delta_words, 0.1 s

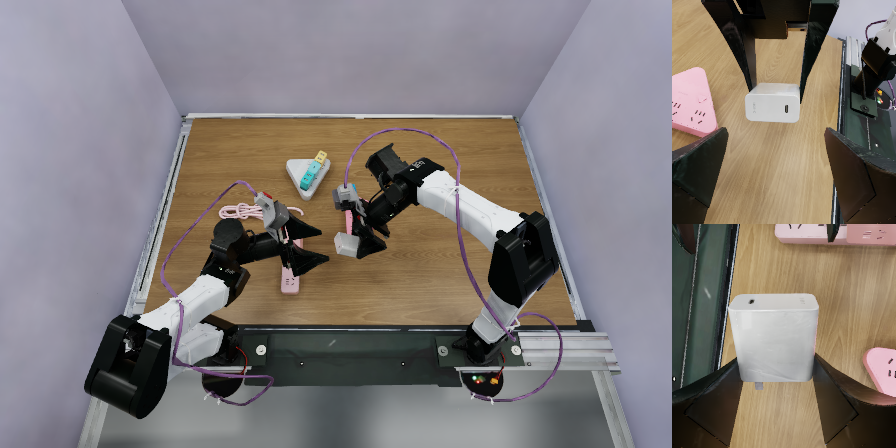R 45 789 371, -71 63 -33, -17 30 94, 52. L -40 754 358, 97 -1 25, 24 -28 -93, 79. Camera 940, 0 88 48, 100 0 0

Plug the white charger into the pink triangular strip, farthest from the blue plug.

R left 4 up 15 near 2 ccw 1 tipleft 3 close 41 L right 2 down 10 near 3 tipnear 1 cw 1 open 1
